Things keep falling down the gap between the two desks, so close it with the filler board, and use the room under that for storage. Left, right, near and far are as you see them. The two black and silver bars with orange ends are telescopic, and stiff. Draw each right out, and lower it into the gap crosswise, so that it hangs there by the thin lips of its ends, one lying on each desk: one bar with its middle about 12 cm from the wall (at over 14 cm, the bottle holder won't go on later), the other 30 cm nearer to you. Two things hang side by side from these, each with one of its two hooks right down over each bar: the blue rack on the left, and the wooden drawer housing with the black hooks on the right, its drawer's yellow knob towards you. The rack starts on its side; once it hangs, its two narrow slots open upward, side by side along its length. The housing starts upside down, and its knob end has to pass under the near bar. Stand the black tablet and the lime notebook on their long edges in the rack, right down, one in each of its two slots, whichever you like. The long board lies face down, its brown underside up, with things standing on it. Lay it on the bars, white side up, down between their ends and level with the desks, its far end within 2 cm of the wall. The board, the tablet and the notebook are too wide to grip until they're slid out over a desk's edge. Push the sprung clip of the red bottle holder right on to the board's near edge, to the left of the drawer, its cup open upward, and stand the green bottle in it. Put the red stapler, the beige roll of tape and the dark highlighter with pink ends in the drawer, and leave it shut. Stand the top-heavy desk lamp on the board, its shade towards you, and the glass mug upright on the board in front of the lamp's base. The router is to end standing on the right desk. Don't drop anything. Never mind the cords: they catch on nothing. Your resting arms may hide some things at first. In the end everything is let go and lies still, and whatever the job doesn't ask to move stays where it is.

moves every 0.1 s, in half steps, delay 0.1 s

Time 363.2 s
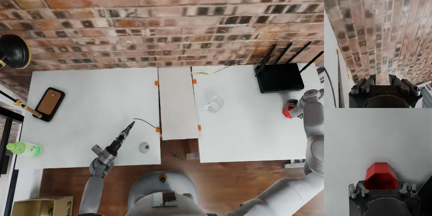C572 R693781339528595516452499588074e634670257 L466750316561474575502406466031e416735177

R500488500
R500476500
R502442500
R502416498
R500442504
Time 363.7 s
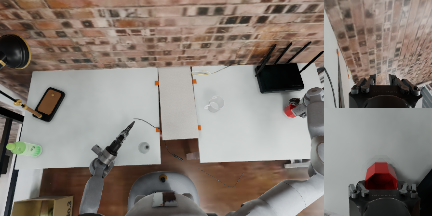C572 R693771339528595515452500588074e636667255 L466750316561474575502406466031e416735177

R498480506
hold
hold
hold
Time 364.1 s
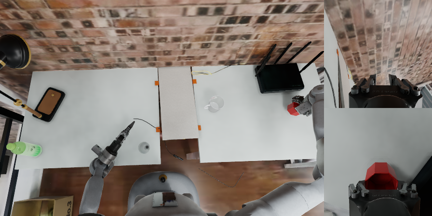C572 R692769340528595516452499588074e637664252 L466750316561474575502406466031e416735177

hold
R473500488500496498490
R444500478500492500490
R424502476500488502490
R445500486500490502490
R443500485500490502490
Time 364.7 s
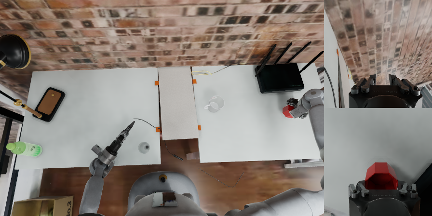C572 R683769336528594517448500585074e641662244 L466750316561474575502406466031e416735177

R440500477500490500490
R426502474500488502490
R445500484500492502490
R446500482500492500490
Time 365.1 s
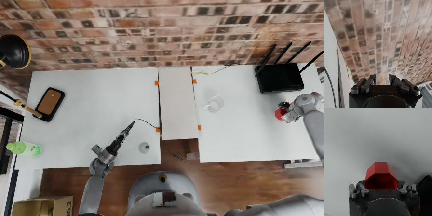C572 R671769332526595519442500582074e643661236 L466750316561474575502406466031e416735177

R440498479500490500490
R426500474500486502490
R447500484500490502490
R446500482500492502490
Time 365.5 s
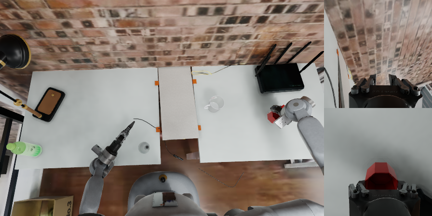C572 R660769328525595521437500577074e645661230 L466750316561474575502406466031e416735177

R440498479502490500490
R428500474500486500490
R446500482500490500490
R447500484500492502490
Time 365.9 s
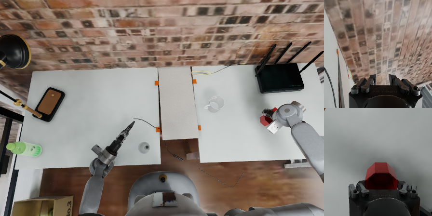C572 R648769323524594523431500573074e645661226 L466750316561474575502406466031e416735177

R440500477500490500490
R428500474500486500490
R446502480500490502490
R448502478500492502490
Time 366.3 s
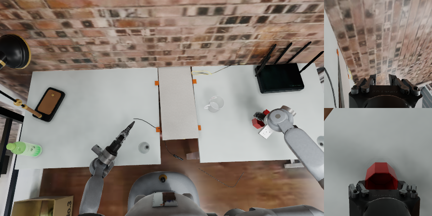C572 R637768320522594525426499568074e646661223 L466750316561474575502406466031e416735177

R442502475500490500490
R427502470498486500490
R448502478498490500490
R448502480500492500490
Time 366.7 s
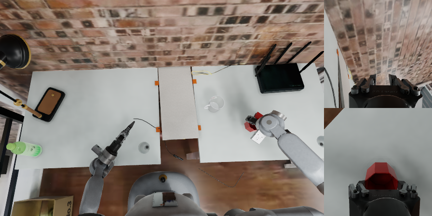C572 R624768315519595526421499561074e646661222 L466750316561474575502406466031e416735177

R440502475500490500490
R425504470498486502490
R450502478498490500490
R448502480500490500490
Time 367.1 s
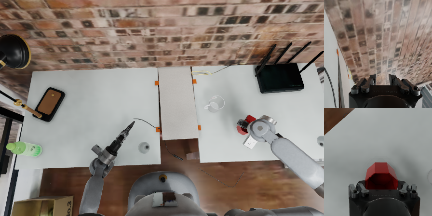C572 R614768311518595527418499557074e646661222 L466750316561474575502406466031e416735177

R438502477500488500490
R425502470498486500490
R448502478500490500490
R448502478500490502490
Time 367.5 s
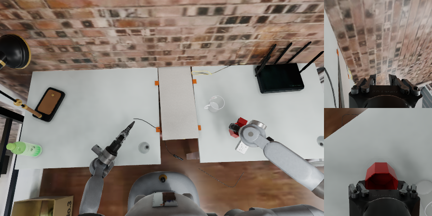C572 R603768307516594529414499550074e646661225 L466750316561474575502406466031e416735177

R438502475498490502490
R425502472498486500490
R446502478500490500490
R448502476500490500490
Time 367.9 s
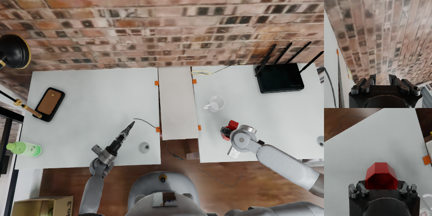C572 R591768303514594530410499544074e645662229 L466750316561474575502406466031e416735177

R440502475498488500490
R425502470498486502490
R450502478500490500490
R450502478498490500490
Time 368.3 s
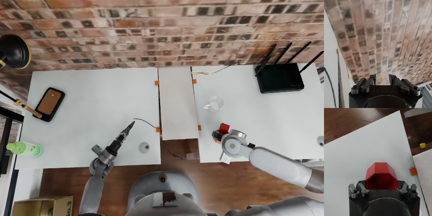C572 R580768299511594531407499537074e643662236 L466750316561474575502406466031e416735177

R440502475498490500490
R425502470500486500490
R448502478500490500490
R448504476498490502490
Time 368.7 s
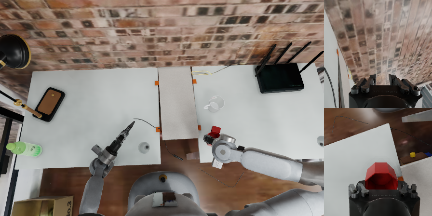C572 R568768295509594532405499531074e640663245 L466750316561474575502406466031e416735177

R440504475498488500490
R427506470498486500490e460500577
R448504480500490500490e469496559
R452508480500490500490
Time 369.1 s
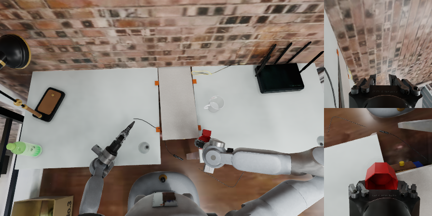C572 R557769290507594532403499524074e634665257 L466750316561474575502406466031e416735177

R444516476500488500490
R431522469498486500490
R454516478498490500490e455504558
R454520482500490500490e450504556
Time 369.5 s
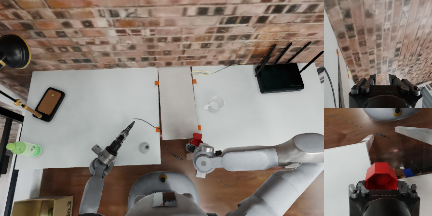C572 R545772286504594532401499516074e626668269 L466750316561474575502406466031e416735177

R448528482500490500490
R440536473498488500490
R460528481500492498490
R462532481500492498490e447522538
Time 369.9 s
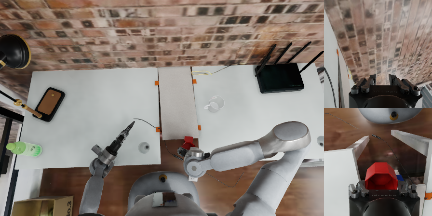C572 R535777282502594533400498509074e615672279 L466750316561474575502406466031e416735177

R456542481498490500490e441528539
R450546480498488500490
R465534487500492500490
R471530486500494500490
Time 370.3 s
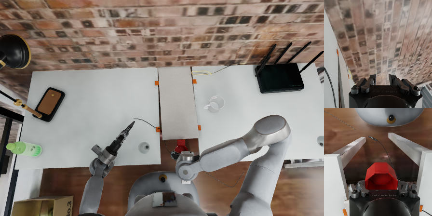C572 R526784279499594533400498503074e604677286 L466750316561474575502406466031e416735177

R475530488500496498490
R477528488500496498490
R481522491500496500490
R487518491
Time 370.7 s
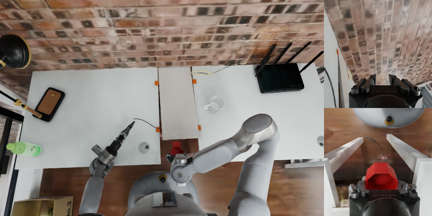C572 R521790277499594533400499499074e597682289 L466750316561474575502406466031e416735177

R487514493500496500490
R490512495
R490512495e496516496
R490512495e496518496
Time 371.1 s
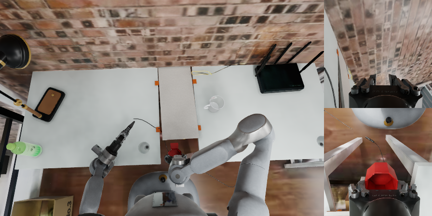C572 R519792276498594533400499497074e594685289 L466750316561474575502406466031e416735177

R490512495498498500490
R492508499
R496502498
hold
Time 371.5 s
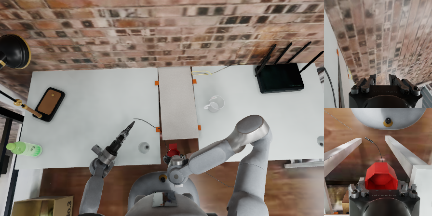C572 R517794275498594533400499496074e593687289 L466750316561474575502406466031e416735177

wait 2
R498500500
R500498502502500500490
R499498516
R500500528
R501500534
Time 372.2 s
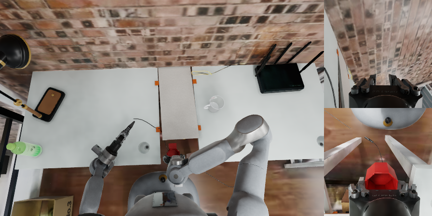C572 R517794277498594533400499496074e593687289 L466750316561474575502406466031e416735177

R500500530
R500500526
R500498526
R502498524
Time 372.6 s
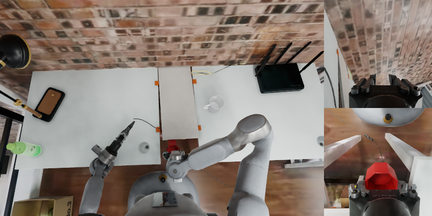C572 R516794282498594533400499496074e594685289 L466750316561474575502406466031e416735177

R500500524
R500500522
R502500522
R501500518
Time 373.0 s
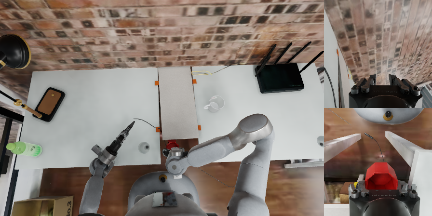C572 R516794285498594533400499496074e594684289 L466750316561474575502406466031e416735177

R501500516
R501500518
R501500516e498484506
R503498512e497486506
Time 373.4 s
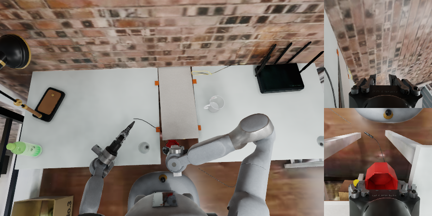C572 R516794288498594533400499496074e595683289 L466750316561474575502406466031e416735177

R502500506
hold
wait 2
R500500480
R500500456
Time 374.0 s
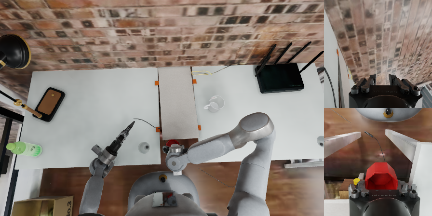C572 R516794289498594534400499497074e594682290 L466750316561474575502406466031e416735177

R499500460
R499500464
R501500466
R501502458
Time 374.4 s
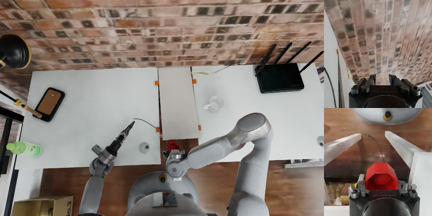C572 R516794282498594534400499497074e593684290 L466750316561474575502406466031e416735177

R500502474
R501500490
hold
R502488498496500500490
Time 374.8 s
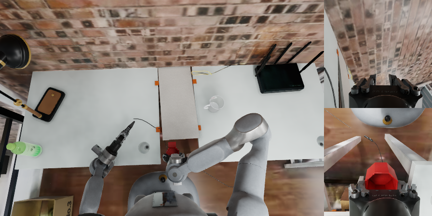C572 R516794278498594534400499496074e591685290 L466750316561474575502406466031e416735177

R500478498494500498490
R496470502494502500490
R496470502494502500490
R500482502
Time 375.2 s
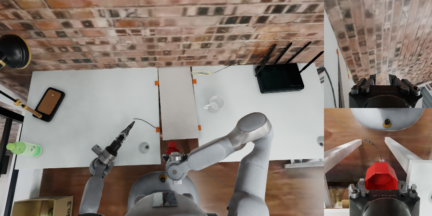C572 R516790277498596529400499497074e593683290 L466750316561474575502406466031e416735177

R498492502
hold
hold
R501498512
R500498524
